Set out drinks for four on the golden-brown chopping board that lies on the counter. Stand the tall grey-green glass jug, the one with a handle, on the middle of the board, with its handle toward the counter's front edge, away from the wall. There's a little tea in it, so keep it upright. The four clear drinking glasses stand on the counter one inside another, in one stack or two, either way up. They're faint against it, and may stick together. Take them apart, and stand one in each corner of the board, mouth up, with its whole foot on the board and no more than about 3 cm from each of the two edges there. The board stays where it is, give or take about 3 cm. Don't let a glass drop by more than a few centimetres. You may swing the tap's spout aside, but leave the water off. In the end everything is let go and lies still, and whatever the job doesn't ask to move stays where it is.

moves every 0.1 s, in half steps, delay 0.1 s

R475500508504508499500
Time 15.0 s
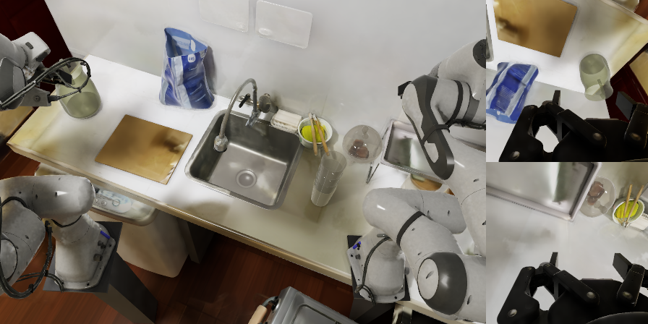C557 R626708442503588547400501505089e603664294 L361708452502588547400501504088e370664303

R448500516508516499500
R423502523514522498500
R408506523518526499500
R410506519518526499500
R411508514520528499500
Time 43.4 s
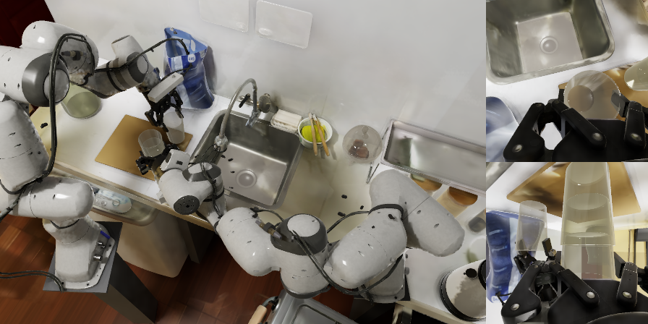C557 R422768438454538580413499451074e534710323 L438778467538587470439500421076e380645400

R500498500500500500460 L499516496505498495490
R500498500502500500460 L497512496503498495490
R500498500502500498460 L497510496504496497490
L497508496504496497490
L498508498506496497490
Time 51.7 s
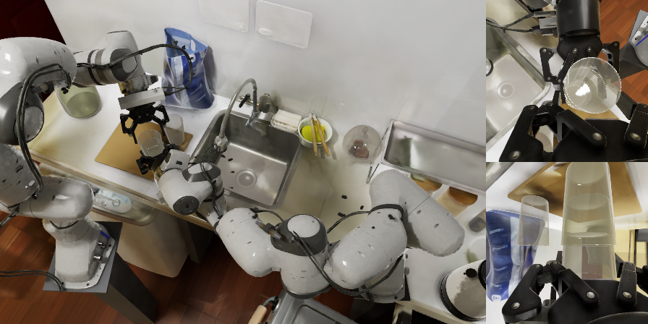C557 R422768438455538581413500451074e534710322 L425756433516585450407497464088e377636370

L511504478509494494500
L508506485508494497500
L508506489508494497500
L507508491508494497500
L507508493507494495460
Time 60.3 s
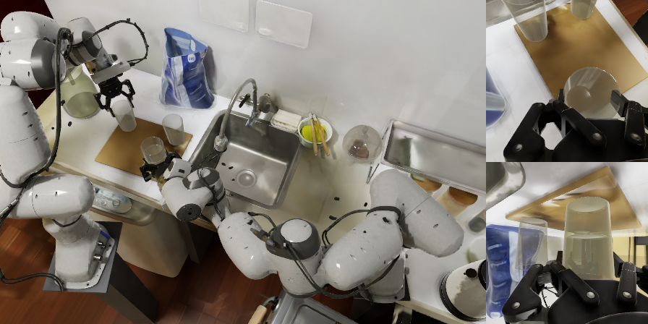C557 R421780438454538581413500451074e533718324 L387779483531584455421496439075e369654415

R502496498 L504504499
R502496498 L506504499
R502496498 L508504497
R502496498 L508504497
R502496500 L507504495
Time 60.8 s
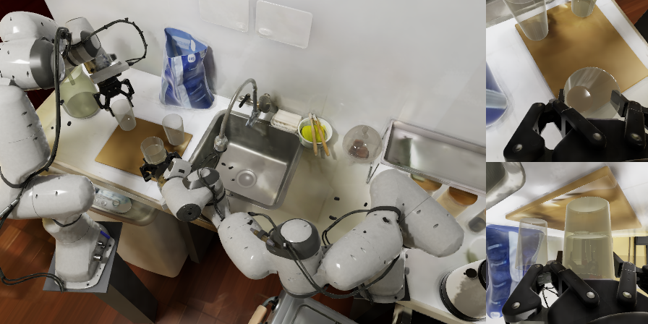C557 R421780438454538581413500451074e533718324 L387780484532584457421498438075e368654415

R502496500 L505504495
R502496500 L505504495
R502496500 L505504495
R502496500 L505504495
L505504495
L505504495
R504500501 L503504495
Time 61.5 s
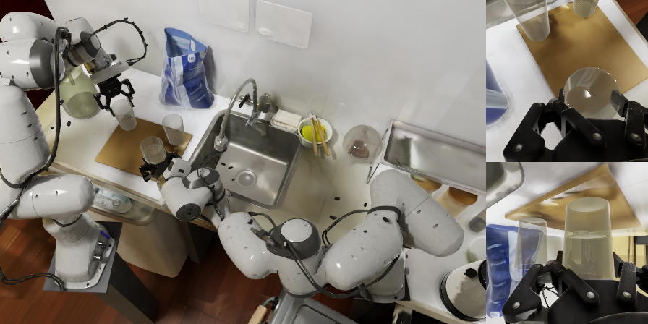C557 R421779438454538580413499451074e533718324 L388780484532584457422498438075e368653415

R504500499 L501504496
L501504496
L501504496
L501504496
L501504496
L501504496
L501504496
L501504496
L501504496
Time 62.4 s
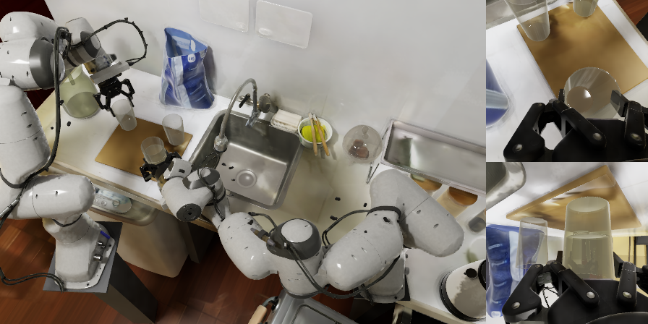C557 R422780438454538580413499451074e533717324 L388780484532584457422498438075e368653415

L501502496498502500514
L501502496498502500514
L501502496498502500514
L500502498498502500509
L493484507
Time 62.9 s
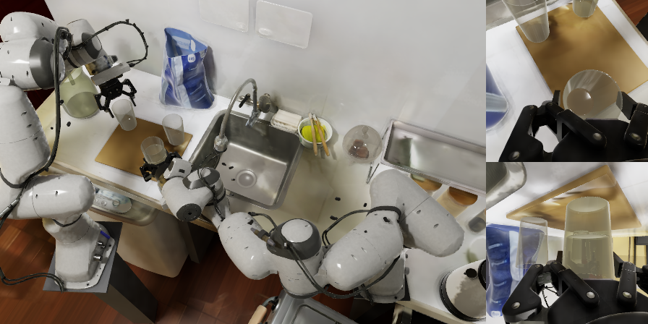C557 R422779438454538580413500451074e533717324 L389781483532584456421498439089e368653415

L488468514
L483446521
L479428524
L476406524
L471394523
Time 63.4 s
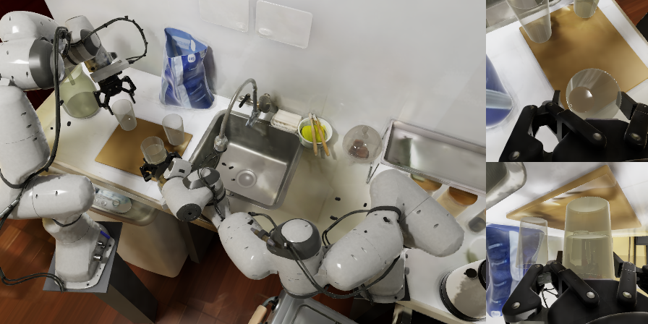C557 R422779438454538580413500451074e533717324 L388775486533584457421500439089e368652413

L481394509496502503500
L491402493497504505500
L513422466497508507500
L529438443497510507500
L527458441497510509500
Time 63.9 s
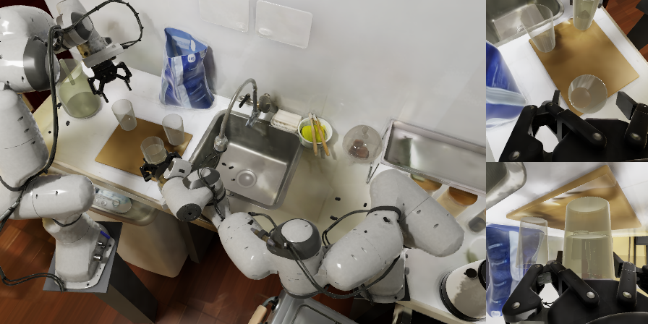C557 R422779438454538580413500451074e533717324 L390761486533584458419502441089e369649408

L533470428497510509500
L536478419497510509500
L539484415499510508500
L543486412502510510500
L547486413504510510500
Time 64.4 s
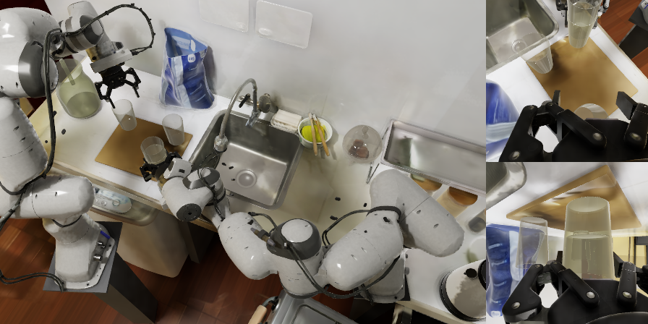C557 R422779438454538580413500451074e533717324 L399760473529584454415501448089e372644400

L547484413505510507500
L547484415505510507500
L550484417505508505500
L546484422505508505500
L533484442505504505500
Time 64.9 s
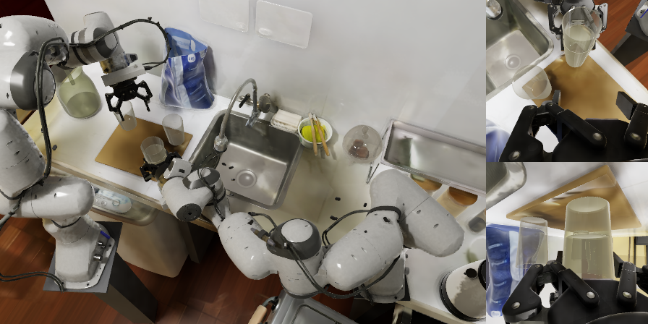C557 R422779438454538580413500451074e533717324 L410759458524585452410501456089e375640390

L527484451505502505500
L522486460505500505500
L520486462503500504500
L519486467
L518486473503500504500
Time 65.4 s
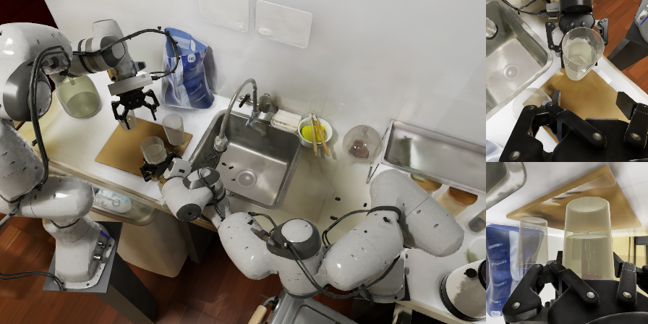C557 R422779438454538580413500451074e533717324 L415759450522585452408501460089e376638383

L515486479
L513486482
L512486484503498504500
L512486484
L512486484503500504500
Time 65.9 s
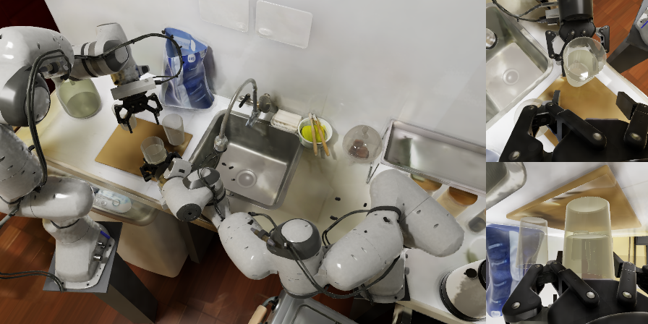C557 R422779438454538580413500451074e533717324 L418759447521586453408501461089e377638380

L508486489
L505486493
L504486497
L502488500503496504500
L502488500
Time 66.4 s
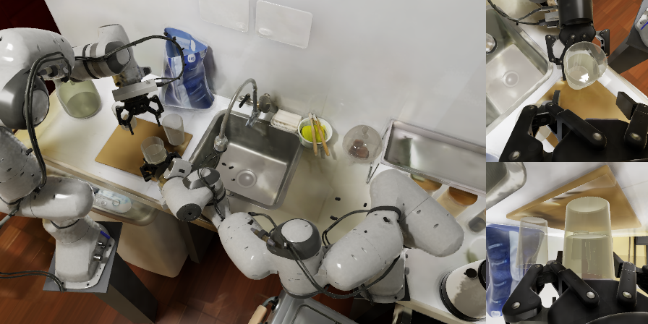C557 R422779438454538580413500451074e533717324 L419758445520586453407501462089e377637379

L500492498
L498496498
hold
hold
hold
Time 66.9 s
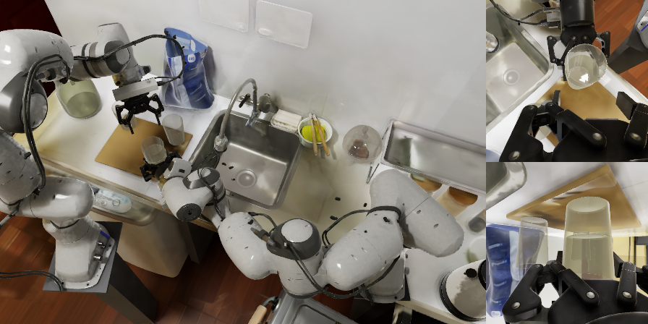C557 R422779438454538581413500451074e533717324 L419757445520587454408500461089e377637377

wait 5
L505516493
L508530485
L514548473
L519558465
L525556455
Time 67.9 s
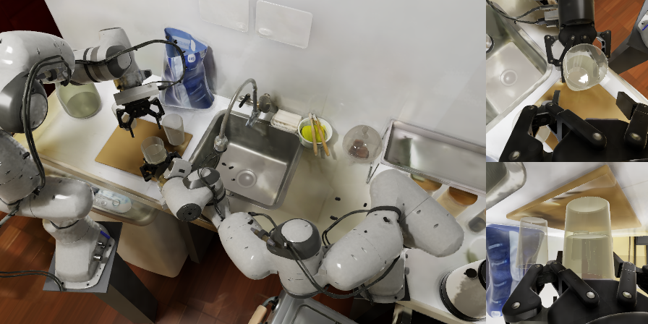C557 R422779438454538580413499451074e533717324 L420762442519587454408499461089e377637377

L529548451
L529530451
L527518453
L522506462
L517498469
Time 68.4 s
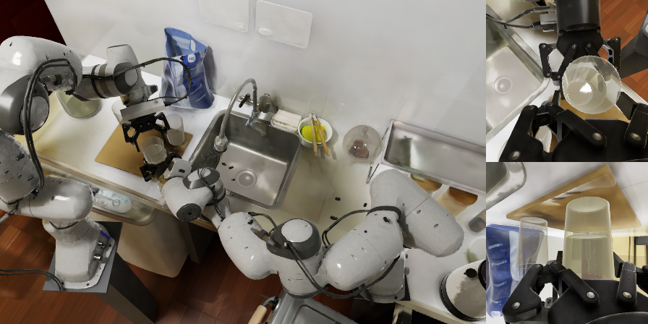C557 R422779438454538580413499451074e533717324 L424769433518586452407499462089e378637377

L513494480
L510494486
L507494493
L507496495
L508496497502498500460
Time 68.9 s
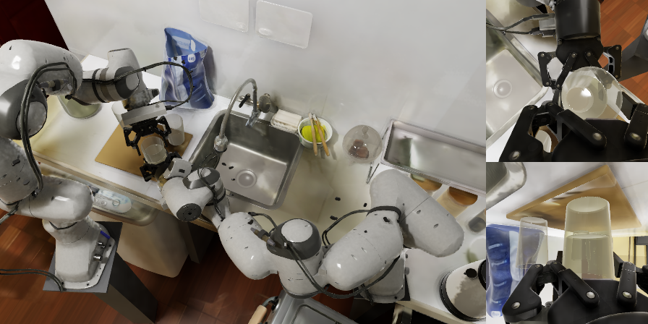C557 R422779438454538580413500451074e533717324 L424769431518586453407499462089e378637374

L508496497502498500460
L506496497502498500460
L502496498500498500460
L502496498500498500460
L502496498500498498460
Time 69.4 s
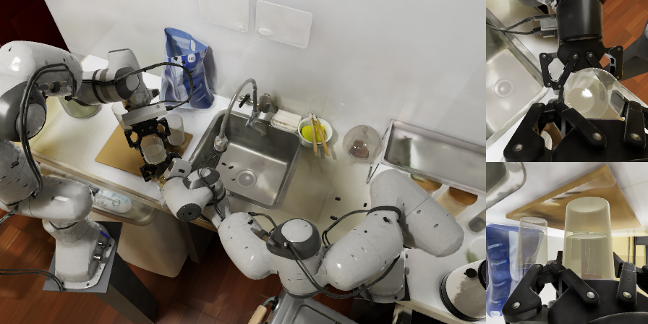C557 R422779438454538580413500450074e533717324 L425769431519587454408499461075e378637373

L504488499
L504480499
R503502504 L504462499
R503504504 L504444499
R502506502 L504422499
